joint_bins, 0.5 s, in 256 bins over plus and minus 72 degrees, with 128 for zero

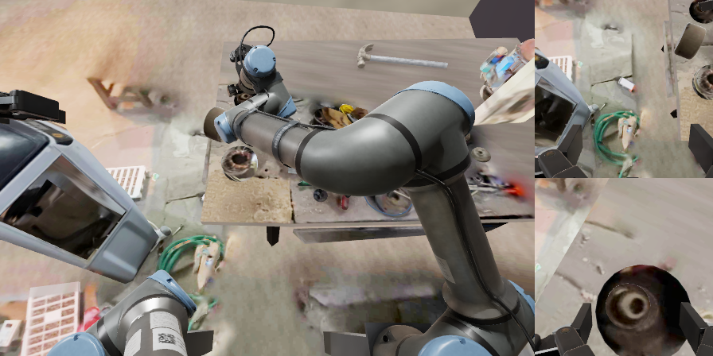R joints -52 -142 -70 -24 82 12, 816 84 69, 53 22 -82, 38 -92 0, 74. L joints -46 -54 -109 -86 71 39, 371 379 434, 48 0 -88, 0 -100 0, 88. Camera 74 -7 778, 48 1 -88, 1 -100 -1

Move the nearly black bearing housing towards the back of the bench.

128 122 133 130 128 128 216 128 128 128 128 128 128 255
